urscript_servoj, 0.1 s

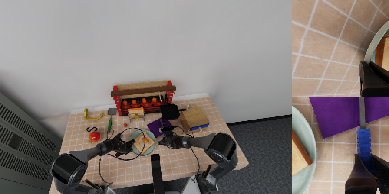R joints 43 94 -33 -50 22 84, 253 -137 32, 44 4 -90, 10 -99 1, 18. L joints -32 89 -33 -34 20 -31, 216 108 39, 19 -36 -92, 42 -81 40, 3. Camera -121 14 939, 65 -4 -76, -10 -99 -3
servoj([0.7522, 1.6435, -0.5820, -0.8705, 0.3844, 1.4615]) # right
rq_move(208) # right
servoj([-0.5627, 1.5594, -0.5776, -0.5932, 0.3510, -0.5372]) # left
rq_move(247) # left

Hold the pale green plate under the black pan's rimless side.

servoj([0.7465, 1.6653, -0.5662, -0.9212, 0.3642, 1.5187]) # right
rq_move(255) # right
servoj([-0.5658, 1.5984, -0.5547, -0.6629, 0.3135, -0.4762]) # left
rq_move(255) # left
